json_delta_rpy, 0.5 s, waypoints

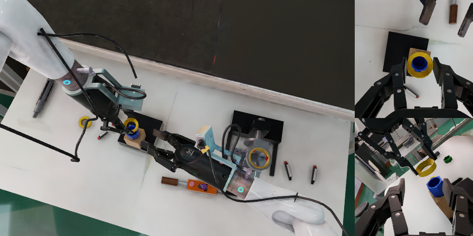R 432 121 188, 31 94 -13, 77 -32 -55, 56. L 461 184 189, -1 -33 -94, -100 -6 3, 41. Camera 232 5 931, 34 7 -94, 20 -98 0

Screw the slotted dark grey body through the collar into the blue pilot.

{"right": {"position": {"x": 10.2, "y": 13.3, "z": -28.8}, "rotation": {"roll": -13.4, "pitch": -15.8, "yaw": 8.7}}, "left": {"position": {"x": 0.1, "y": 3.4, "z": -12.3}, "rotation": {"roll": 1.5, "pitch": 0.0, "yaw": -1.0}, "grip": 0.00}}
